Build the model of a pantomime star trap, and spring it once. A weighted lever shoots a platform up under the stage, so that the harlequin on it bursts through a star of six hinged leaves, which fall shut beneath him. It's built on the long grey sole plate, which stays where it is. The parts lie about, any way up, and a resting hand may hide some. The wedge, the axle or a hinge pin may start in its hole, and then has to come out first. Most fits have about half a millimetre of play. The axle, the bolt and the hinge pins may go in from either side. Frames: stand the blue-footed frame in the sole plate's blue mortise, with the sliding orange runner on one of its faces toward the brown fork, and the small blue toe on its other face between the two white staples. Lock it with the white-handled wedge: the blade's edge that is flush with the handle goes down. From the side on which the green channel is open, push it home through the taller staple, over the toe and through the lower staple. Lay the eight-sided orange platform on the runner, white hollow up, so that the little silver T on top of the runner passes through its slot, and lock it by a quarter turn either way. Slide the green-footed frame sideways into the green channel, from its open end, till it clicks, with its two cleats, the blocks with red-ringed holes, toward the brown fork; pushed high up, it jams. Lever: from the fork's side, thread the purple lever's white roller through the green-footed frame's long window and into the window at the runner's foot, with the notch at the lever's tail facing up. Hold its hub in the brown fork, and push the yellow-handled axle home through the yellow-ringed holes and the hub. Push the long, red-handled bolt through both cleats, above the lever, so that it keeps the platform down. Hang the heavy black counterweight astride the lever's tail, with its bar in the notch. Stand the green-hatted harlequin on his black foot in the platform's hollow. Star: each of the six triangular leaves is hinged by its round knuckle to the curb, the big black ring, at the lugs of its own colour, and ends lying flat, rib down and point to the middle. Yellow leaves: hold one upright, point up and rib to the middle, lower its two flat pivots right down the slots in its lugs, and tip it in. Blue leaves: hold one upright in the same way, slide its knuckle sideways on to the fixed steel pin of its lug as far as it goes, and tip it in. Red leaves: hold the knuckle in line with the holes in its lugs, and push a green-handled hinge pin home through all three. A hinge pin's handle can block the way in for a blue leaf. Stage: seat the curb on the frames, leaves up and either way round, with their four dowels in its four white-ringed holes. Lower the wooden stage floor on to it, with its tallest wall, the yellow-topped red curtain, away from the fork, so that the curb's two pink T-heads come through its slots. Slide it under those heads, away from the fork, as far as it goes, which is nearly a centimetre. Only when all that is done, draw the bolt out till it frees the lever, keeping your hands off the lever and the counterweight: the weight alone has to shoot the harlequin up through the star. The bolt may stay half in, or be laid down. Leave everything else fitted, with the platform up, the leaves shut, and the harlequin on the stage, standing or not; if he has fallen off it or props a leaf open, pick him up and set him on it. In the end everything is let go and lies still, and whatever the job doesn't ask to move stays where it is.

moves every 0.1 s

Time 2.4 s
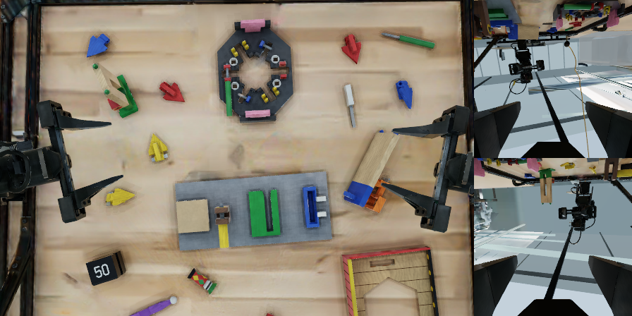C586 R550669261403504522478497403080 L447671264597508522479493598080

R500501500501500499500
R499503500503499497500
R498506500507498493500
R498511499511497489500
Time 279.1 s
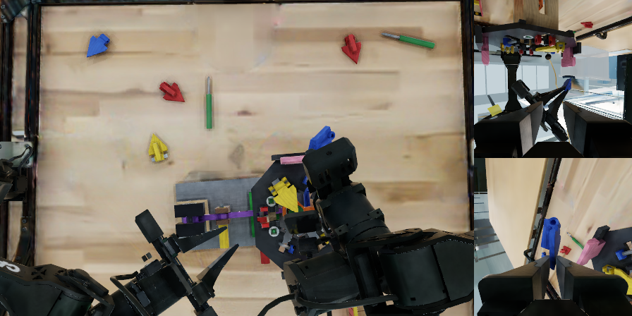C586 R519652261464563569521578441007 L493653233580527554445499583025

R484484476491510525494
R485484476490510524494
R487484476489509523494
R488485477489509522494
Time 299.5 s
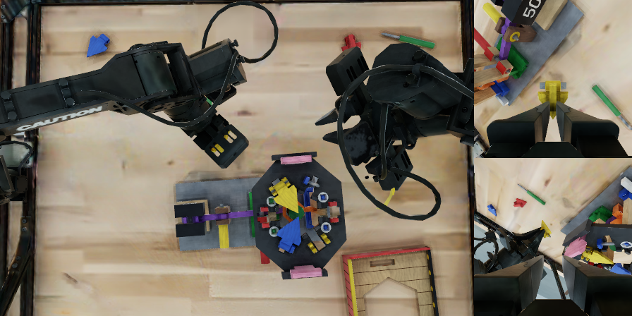C586 R524658270434575495548537421021 L485690269530591470437542565007

R504498511504489504500 L511493502501512493494
R503495511504488506500 L512492502501512492494
R503497511504489505500 L511493501501511493494
R502497510505489506500 L510493501502511493494
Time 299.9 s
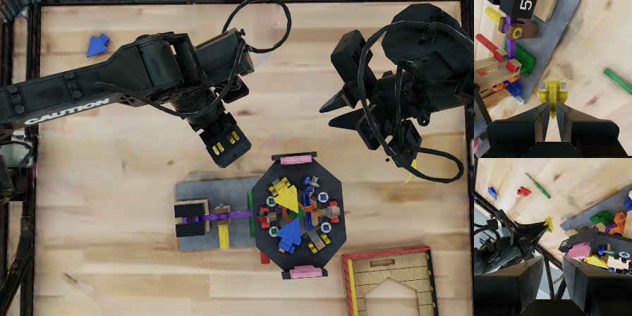C586 R525656274430571488557544431021 L489687270533588466452547574007

R500498510505489508500 L512492502502512491494
R500499509504491507500 L510493502501510492494
R495504505503494504500 L508494502501509493494
R491509500501497502500 L508495502502508494494
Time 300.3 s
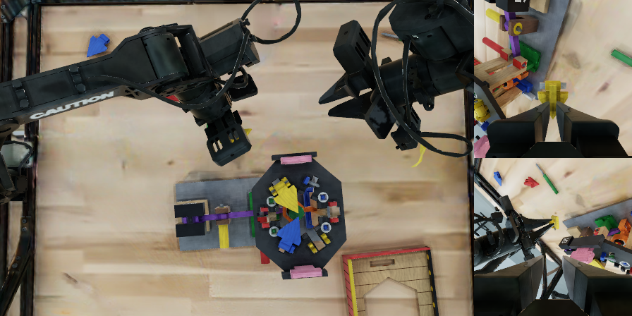C586 R524656277427566484560552440021 L493685271537585462468550580007

R488511499501498501500 L509494501502509494494
R490509499501498501500 L507495502502508494494
R494505500 L508494502502509492494
R499502501 L511492503503512490494
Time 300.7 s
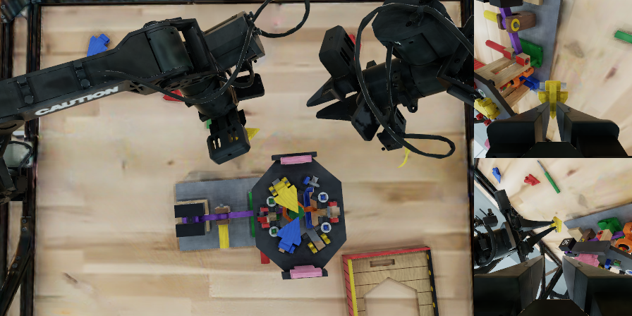C586 R521659277426565483561554441021 L496683271540582460480550584007

L509493503502510492494
L509493503503510492494
L510492503503511491494
L508493502503509492494
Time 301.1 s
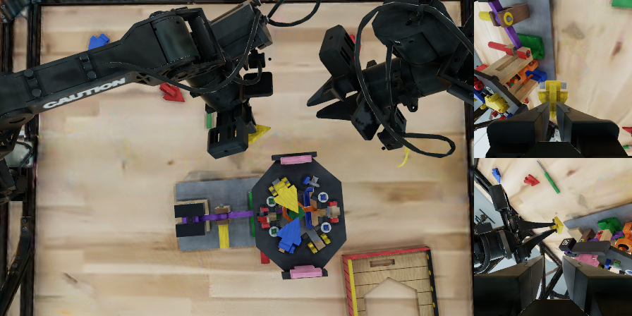C586 R521659277426565483561554441021 L500681272544579456500549587007

L508493502503510491494
L510491503504511490494
L509492502503509491494
L507492503503509491494
